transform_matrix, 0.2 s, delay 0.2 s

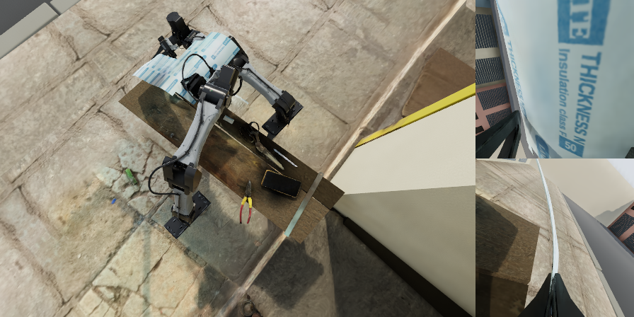R 608 -82 100, 9 99 -6, 81 -4 58, 2. L 288 -48 289, 84 12 -53, -53 -9 -85, 68. Camera -110 132 1077, 12 -14 -98, -72 -69 1
right matrix: -0.578 0.810 0.095 0.608 0.108 -0.039 0.993 -0.082 0.809 0.585 -0.065 0.100; gripper: 0.002
left matrix: 0.148 -0.527 0.837 0.288 -0.989 -0.091 0.118 -0.048 0.014 -0.845 -0.534 0.289; gripper: 0.068

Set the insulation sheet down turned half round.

right gripper: 0.000
left matrix: 0.140 -0.549 0.824 0.287 -0.990 -0.086 0.111 -0.051 0.010 -0.832 -0.555 0.285; gripper: 0.061
